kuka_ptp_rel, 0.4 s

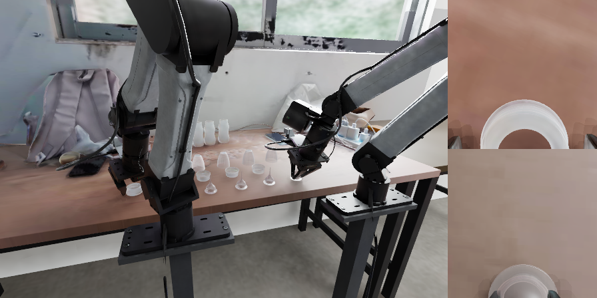R joints 40 57 18 -30 13 32, 169 -138 19, 41 5 -91, 9 -100 -1, 22. L joints 27 67 22 -19 0 0, 211 338 19, 38 19 -90, 46 -89 0, 60. Camera -369 230 324, 91 -23 -34, -24 -97 0

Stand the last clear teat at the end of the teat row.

R: PTP_REL {A1 -0.23, A2 0.28, A3 0.15, A4 0.00, A5 -0.21, A6 -0.39}
R: GRIP(15.4)
L: GRIP(60.2)
